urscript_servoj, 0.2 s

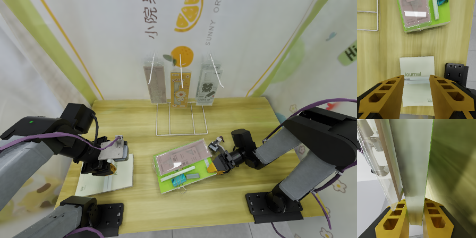R joints 24 106 14 39 -82 40, 121 -98 50, -32 94 -10, -1 -11 -99, 17. L joints -9 62 49 -74 21 77, 152 248 128, 1 -36 -93, -100 -6 1, 43. Camera -14 54 620, 56 -7 -83, -7 -100 3
servoj([0.4135, 1.8453, 0.2527, 0.6743, -1.4377, 0.6959]) # right
rq_move(209) # right
servoj([-0.1532, 1.0739, 0.8615, -1.2864, 0.3607, 1.3470]) # left
rq_move(137) # left

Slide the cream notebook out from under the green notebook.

servoj([0.4102, 1.8602, 0.2418, 0.7020, -1.3883, 0.6932]) # right
rq_move(255) # right
rq_move(139) # left
